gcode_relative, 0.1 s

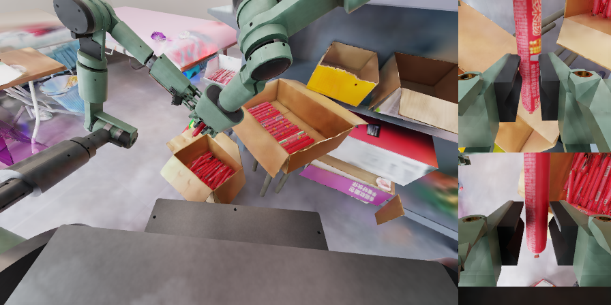R 470 128 533, 43 47 -77, -28 -74 -61, 20. L 527 115 546, -7 -67 -74, 48 62 -61, 13. Base. Head 5 52. Camera 108 5 876, 61 6 -79, 9 -100 0

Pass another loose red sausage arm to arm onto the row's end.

T1 G91 G1 X0.4 Y-0.1 Z-0.2 A0.0 B0.0 C0.0 S0.0
T2 G91 G1 X0.0 Y0.0 Z0.0 A0.0 B0.0 C0.0 S0.0
